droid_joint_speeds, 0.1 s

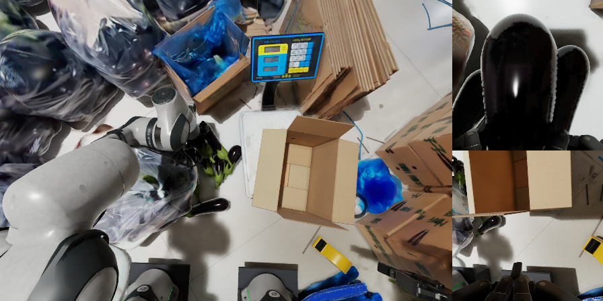R joints -2 -40 -53 -142 -6 97 -30, 214 -441 431, 10 49 -87, -19 -85 -50, 0. L joints 4 45 -13 -105 -2 139 -50, 578 87 97, -18 -16 -97, 70 -71 -2, 64. Camera 419 -36 927, 15 0 -99, 4 -100 1

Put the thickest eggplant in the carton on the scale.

[0.00, 0.00, 0.00, 0.00, 0.00, 0.00, 0.00, 1.00, 0.01, -0.48, -0.14, -0.26, -0.03, -0.20, 0.17, 0.73]
